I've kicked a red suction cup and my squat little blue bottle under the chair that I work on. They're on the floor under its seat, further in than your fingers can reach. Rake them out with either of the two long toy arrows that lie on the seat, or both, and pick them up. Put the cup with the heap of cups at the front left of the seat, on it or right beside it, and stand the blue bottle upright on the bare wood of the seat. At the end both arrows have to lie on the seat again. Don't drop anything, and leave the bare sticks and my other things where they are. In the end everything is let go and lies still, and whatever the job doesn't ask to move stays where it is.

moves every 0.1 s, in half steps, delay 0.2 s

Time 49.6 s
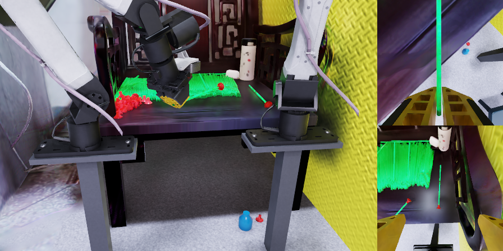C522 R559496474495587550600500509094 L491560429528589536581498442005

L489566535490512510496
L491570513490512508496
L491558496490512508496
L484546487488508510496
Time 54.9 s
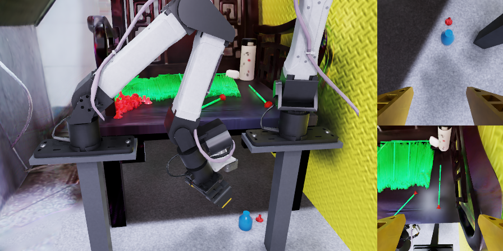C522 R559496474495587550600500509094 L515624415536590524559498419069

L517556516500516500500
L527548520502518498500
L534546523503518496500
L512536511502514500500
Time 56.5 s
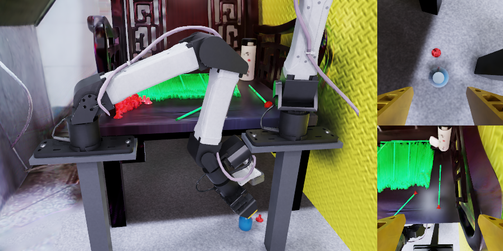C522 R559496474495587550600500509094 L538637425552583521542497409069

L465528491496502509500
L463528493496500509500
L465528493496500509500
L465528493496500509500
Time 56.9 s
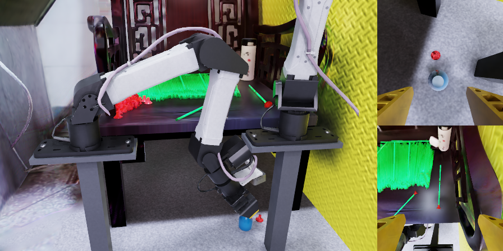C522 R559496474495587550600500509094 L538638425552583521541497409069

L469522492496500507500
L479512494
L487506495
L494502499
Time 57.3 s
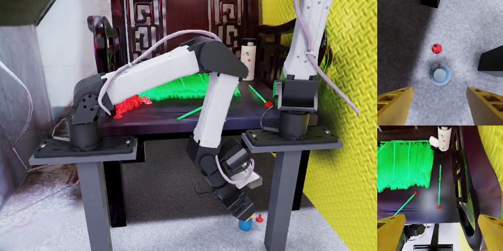C522 R559496474495587550600500509094 L535641425550585520541497409069

L496502499
hold
hold
hold
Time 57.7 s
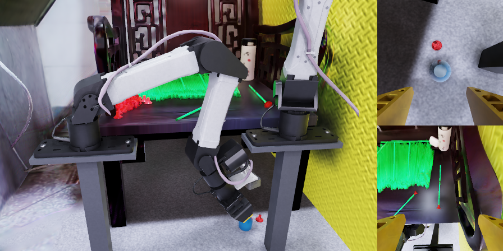C522 R559496474495587550600500509094 L534641425549585519541497409069

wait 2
L515522505
L528546512
L540558516
L542556516
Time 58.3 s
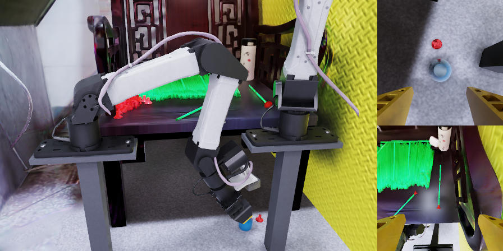C522 R559496474495587550600500509094 L535645425549585519541497409069

L538540516
L530526512
L521510508500502498491
L515502505500502498491
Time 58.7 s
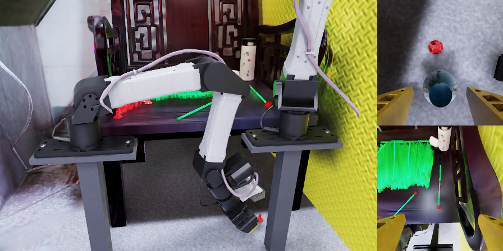C522 R559496474495587550600500509094 L539653427548585519542497409069

L512500502500502498495
L510500502
L510500502
L511498504
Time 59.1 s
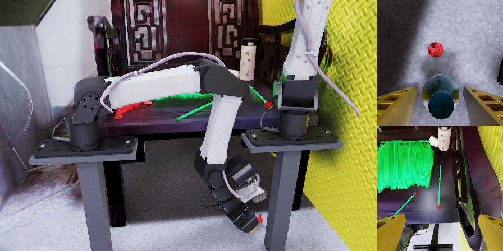C522 R559496474495587550600500509094 L540654427549585519541497409061

L509498504502500498460
L506498501500500500460
L500500500500500502460
L502500500500500500460
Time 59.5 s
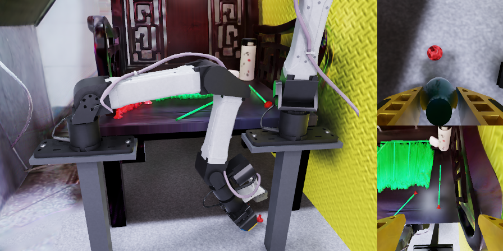C522 R559496474495587550600500509094 L541654427550585519541496409041

L502500500500500500460
L500488500
L500476500
L489458494
L480440490
L476418487
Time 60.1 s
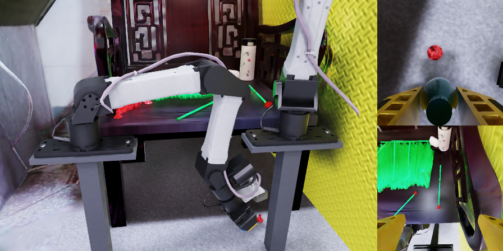C522 R559496474495587550600500509094 L539654427548586518541497409041

L482398486504500491490
L501416494504500489490
L515444499504498489490
L522464504504498491490
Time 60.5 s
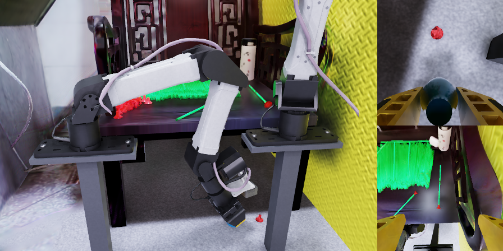C522 R559496474495587550600500509094 L531644424546587517541497409041

L520470504504498493490
L522468504504498493490
L522468504504498493490
L522472504504498493490
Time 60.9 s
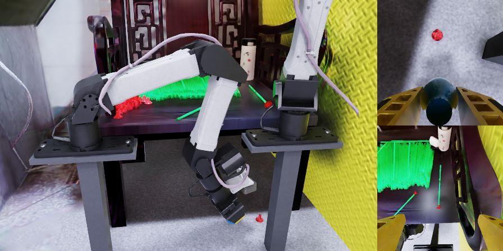C522 R559496474495587550600500509094 L531643424546587518541497409041

L516482501503498495490
L506494499
hold
hold
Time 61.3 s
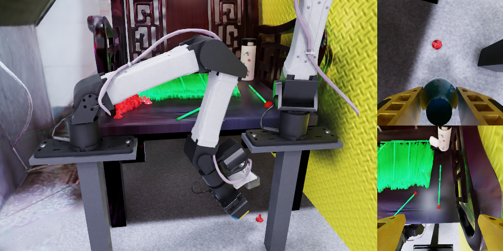C522 R559496474495587550600500509094 L534640424549585519541497409041

hold
L476486487496496501490
L452470476489492504490
L439458469487488504490
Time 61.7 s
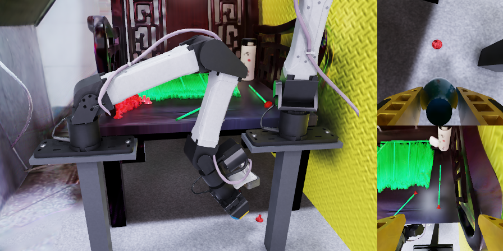C522 R559496474495587550600500509094 L533639424549585520542497409041

L458468477487490502490
L447458469485488501490
L427446459481484504490
L421424456481482504490
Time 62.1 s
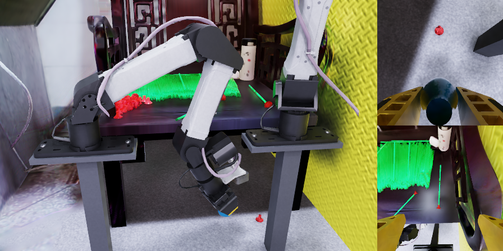C522 R559496474495587550600500509094 L523633420545587518548493412041

L435414458482480500490
L463400472487482495490
L478392479491484496490
L502382492497486493490
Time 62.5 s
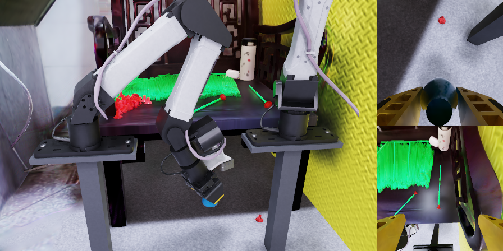C522 R559496474495587550600500509094 L511617414542589516556488418041

L516372499502486488490
L528366512507486487490
L527368518508486489490
L532376533510490492490
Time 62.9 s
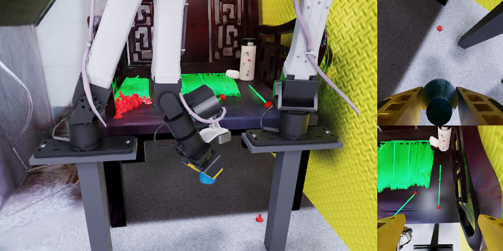C522 R559496474495587550600500509094 L511595412544588518561485422041

L549374549510492490490
L556380568512498492490
L554386586513502495490
L553398600515508499490
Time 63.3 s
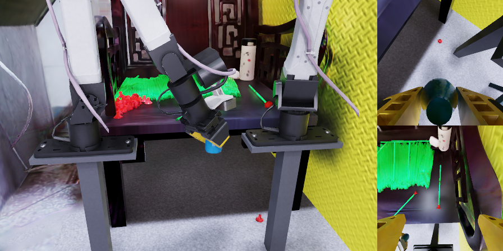C522 R559496474495587550600500509094 L515575416545586523564486425041

L553406604514512503490
L547436601511514504490
L538472593509516506490
L522504582504514509490
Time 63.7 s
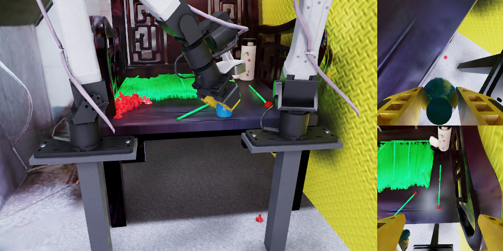C522 R559496474495587550600500509094 L523558434546583530565491424041

L517524579502514511490
L518532581500512508490
L519536577501512506490
L517550556501512504490
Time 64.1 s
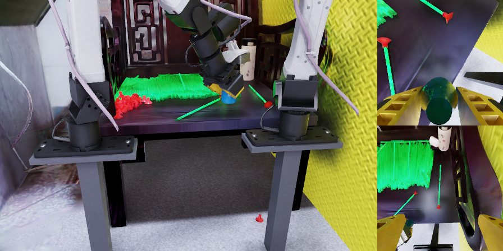C522 R559496474495587550600500509094 L525559447544584531563496423041

L517560538500510502490
L511550518497510504490
L502538509495508505490
L500522508495506503526
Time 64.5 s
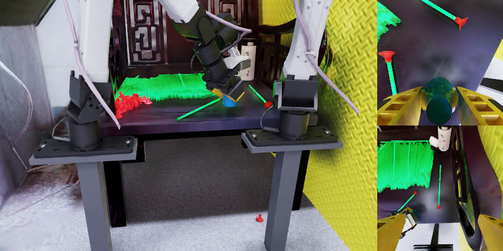C522 R559496474495587550600500509094 L528565454545584531561497421041

L500520508497504504526
L500520508497504504522
L498520508
L501514506
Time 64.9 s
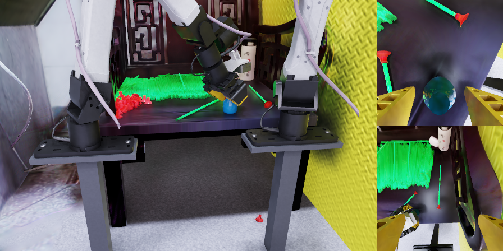C522 R559496474495587550600500509094 L528566454544584531560497420065

L503504507
L505498505
L500470500
L495444497
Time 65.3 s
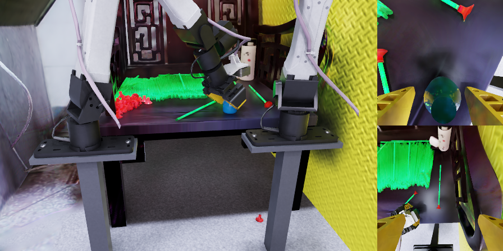C522 R559496474495587550600500509094 L528568455544585529559497419065

L493418496
L498392500506498491500
L505408505508498489500
L503440505506498491500
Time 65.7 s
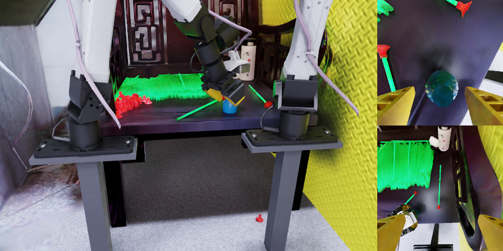C522 R559496474495587550600500509094 L526562453541587527559497419065

L498472500
L495484497
L496482497
L496482497
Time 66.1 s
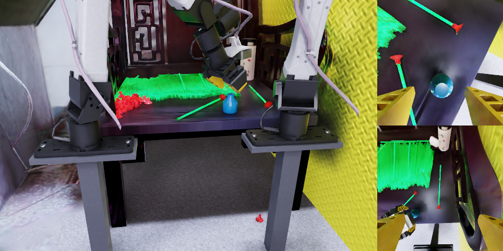C522 R559496474495587550600500509094 L527556454543586528559497419065

L496482499
L498486500
L498494500
hold
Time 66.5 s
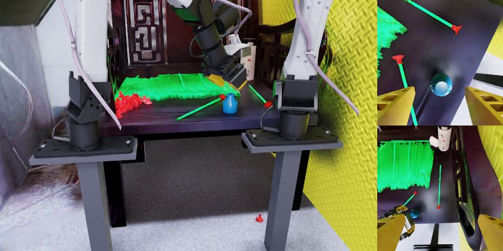C522 R559496474495587550600500509094 L527554454544585529559497419065

L498504500
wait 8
L485506473504498503500
L472508447509496504500
L462508427513494505500
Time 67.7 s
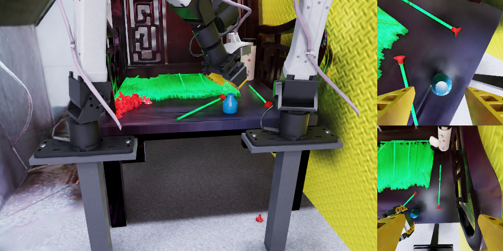C522 R559496474495587550600500509094 L526554453544585529560496420065

L478502445512496502500
L477512451512494502500
L470524447514490503500
L463534429513490507500
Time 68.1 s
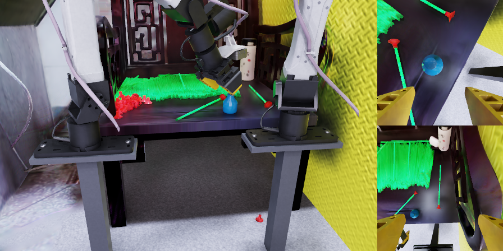C522 R559496474495587550600500509094 L521555444543583534561501421065

L465538432513488505489
L467544440514486503489
L462550444511486504494
L471536464509488504500
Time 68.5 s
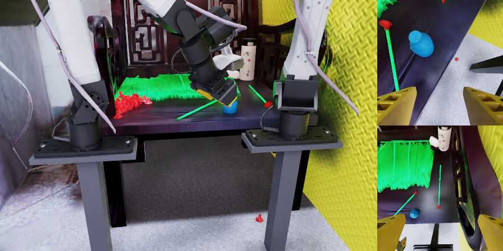C522 R559496474495587550600500509094 L516561431541582540562507422055

L474536466510488502492
L475542460512488500492
L468556447511488504500
L465568452509488504492
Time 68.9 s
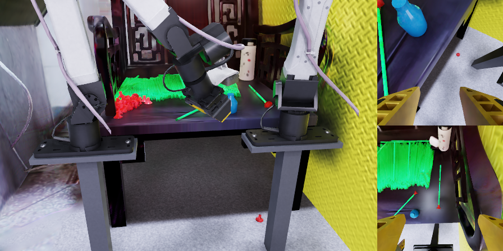C522 R559496474495587550600500509094 L512567423538581544565510425048

L467576459509486506493
L464578466509486508500
L469582473507488505500
L474584478507490505500
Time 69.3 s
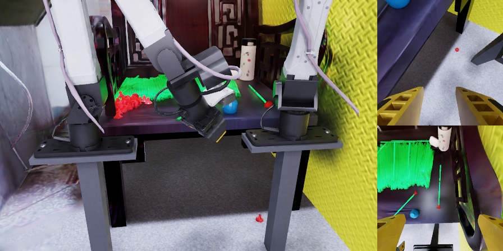C522 R559496474495587550600500509094 L509578415536580547567513427041

L471586482507492507500
L472590486505496507500
L477590493505496507500
L476596497504498511500
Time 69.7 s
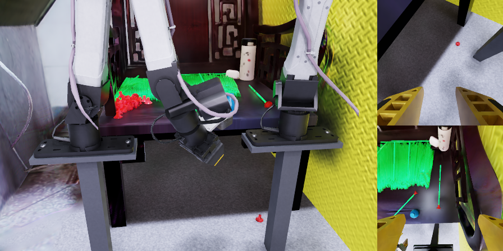C522 R559496474495587550600500509094 L509591411536579549570512429041

L476566497504500511500
L488564500503502507500
L508568502502506500500
L504582503501506504500
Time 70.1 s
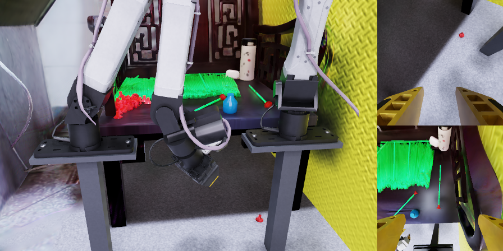C522 R559496474495587550600500509094 L507602411534580549570513430041

L505586507500510508500
L517584516501512504500
L519576516501514506500
L521572518501518506500
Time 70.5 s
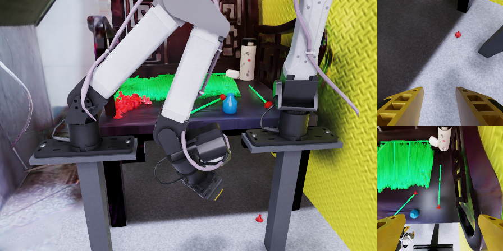C522 R559496474495587550600500509094 L512615412538579548570509429041

L533568521499522504500
L535566521499522504500
L536562522499526504500
L544558523500528502500
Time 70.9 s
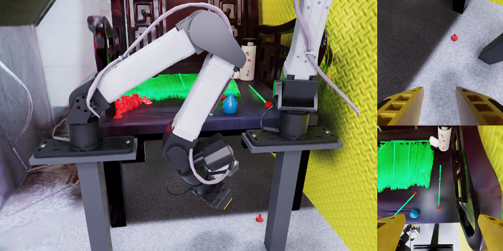C522 R559496474495587550600500509094 L519625417543578545566506425041

L550556526500530502500
L530542512499524504500
L530542512500526502500
L538548516498528502500
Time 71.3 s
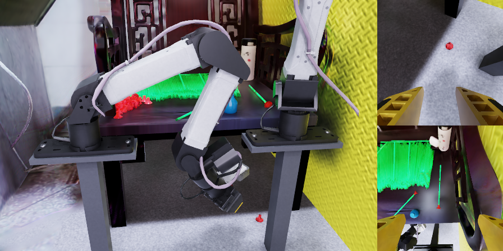C522 R559496474495587550600500509094 L528631423550577540560503420041

L544554523498528500500
L530546512498524502500
L520546502497522504500
L515546499497522504500
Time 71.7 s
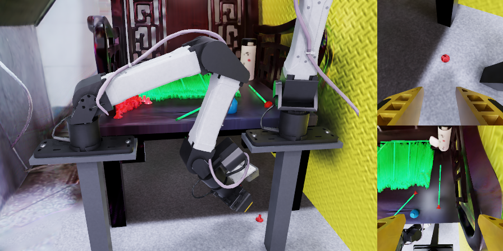C522 R559496474495587550600500509094 L537635428556575535553500415041

L514544503497518504500
L508540502499516504500
L505536497499516504500
L501536494499514506500
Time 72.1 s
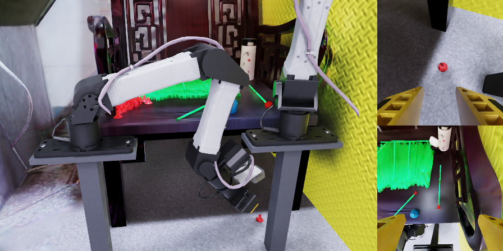C522 R559496474495587550600500509094 L543638431560574531547498412041

L497536495499512506500
L495534495499510506500
L495534495499510506500
L495534495499510506500
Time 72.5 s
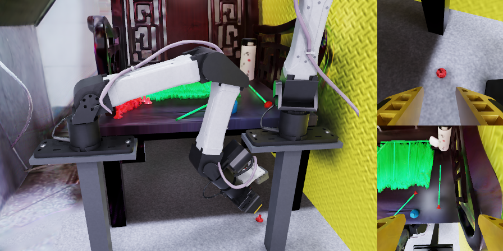C522 R559496474495587550600500509094 L546640432562573528544498410041

L491532494499510506500
L485530491499508506500
L482530488499506506500
L482528488499506506500
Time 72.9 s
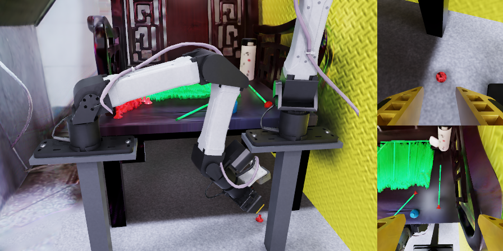C522 R559496474495587550600500509094 L547641433563573527542497409041

L482528488499506506500
L484526489499506506500
L485522491499504506500
L493510495
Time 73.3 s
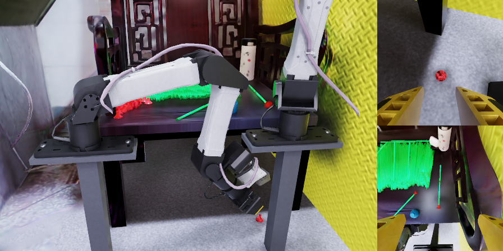C522 R559496474495587550600500509094 L546643432562574525541497409041

hold
hold
hold
L517522507
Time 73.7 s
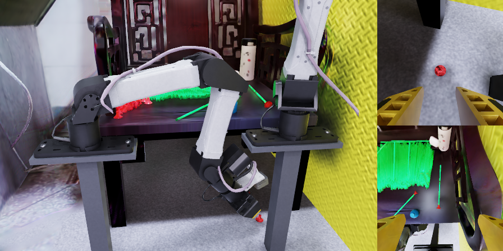C522 R559496474495587550600500509094 L545644431561575525540498408041

L536540515
L545550519
L543550519
L532536514
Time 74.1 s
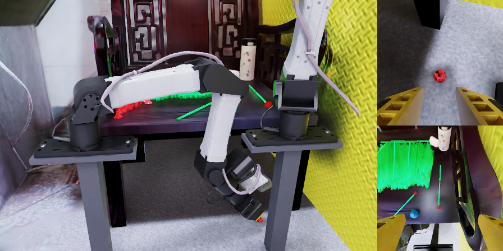C522 R559496474495587550600500509094 L550650433561576524540498408041

L522524511
L509512506502500498492
L504506503502500498492
hold
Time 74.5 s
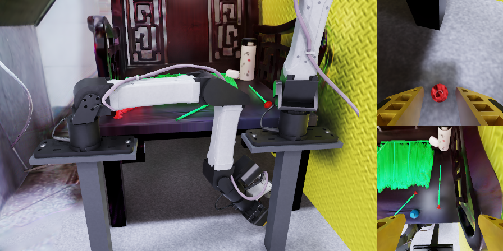C522 R559496474495587550600500509094 L554655435561575525540498408037

hold
L504498503
L504496503
L502498502500498498467
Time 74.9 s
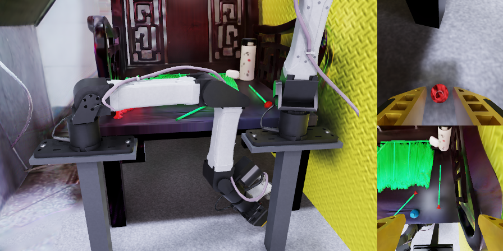C522 R559496474495587550600500509094 L554656435561575524539498408033

L502498502500498500467
L500500502500498500489
L496502501500498502493
L496502499500498502494
